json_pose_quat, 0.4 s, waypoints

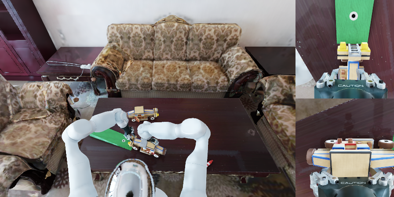R 520 -33 143, 24 -9 -97, 32 95 -1, 95. L 551 111 143, -11 -31 -95, 95 -32 0, 43. Camera -81 -59 1262, 70 4 -71, 3 -100 -3
{"right": {"position": [0.520, -0.033, 0.143], "rotation": [0.126, 0.161, 0.978, -0.027], "gripper": 0.095}, "left": {"position": [0.551, 0.111, 0.143], "rotation": [0.096, 0.801, 0.576, -0.135], "gripper": 0.043}}

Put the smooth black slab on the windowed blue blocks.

{"right": {"position": [0.520, -0.030, 0.139], "rotation": [0.126, 0.160, 0.979, -0.026], "gripper": 0.055}, "left": {"rotation": [0.096, 0.800, 0.576, -0.136]}}
